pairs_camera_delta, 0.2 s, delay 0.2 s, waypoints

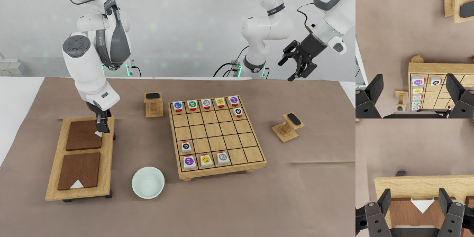R -261 19 852, -1 59 81, 8 80 -59, 70. L 419 -181 905, -44 58 69, 17 80 -57, 87. Camera 873, 2 -59 -81

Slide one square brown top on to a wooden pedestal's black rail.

R: position x=-7 y=+15 z=-4 rotation rx=+0.3 ry=-0.9 rz=-0.8 grip=-1 | L: position x=-1 y=+0 z=+0 rotation rx=-0.2 ry=+0.1 rz=+0.5 grip=+1
